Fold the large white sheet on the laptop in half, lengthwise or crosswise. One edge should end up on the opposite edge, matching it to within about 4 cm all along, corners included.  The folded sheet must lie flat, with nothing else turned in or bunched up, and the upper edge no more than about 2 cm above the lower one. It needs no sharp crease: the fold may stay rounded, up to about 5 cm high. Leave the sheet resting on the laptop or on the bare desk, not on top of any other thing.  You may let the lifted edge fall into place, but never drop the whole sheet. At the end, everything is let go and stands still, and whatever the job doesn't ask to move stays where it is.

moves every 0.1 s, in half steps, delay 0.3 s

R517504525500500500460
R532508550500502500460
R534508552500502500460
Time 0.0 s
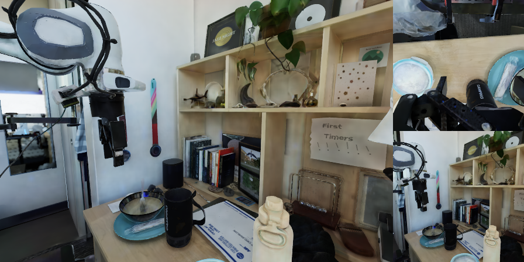C507 R449536356504600501437501578089e352470281

R541510569499504503460
R548508581499504503467
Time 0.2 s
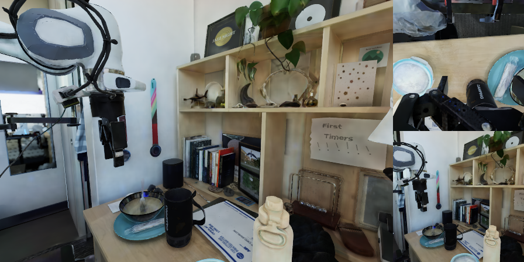C507 R450536357504600501437501578082e353469282

R555508593499504503476
R542504575499504503485
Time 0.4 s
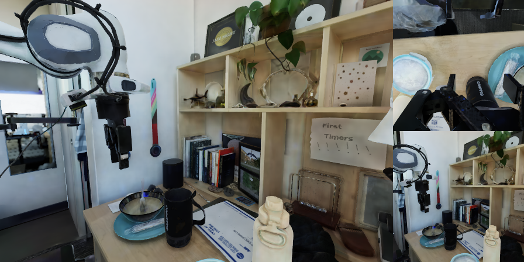C507 R452537359504600501437502578068e355468283

R544508578500504504495
R548508583502506503500
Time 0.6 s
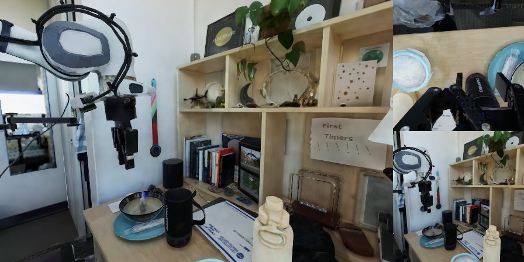C507 R454538363504600501437502578049e358464287

R553510592501506502500
R541508573
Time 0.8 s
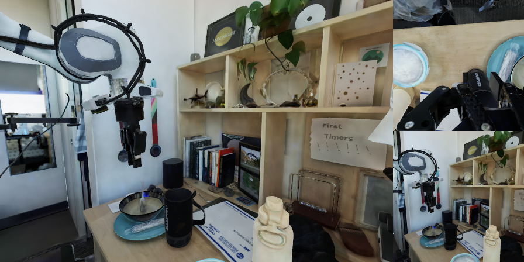C507 R458539368504600500437502578034e363461291

R543512577
R546514582502506503500
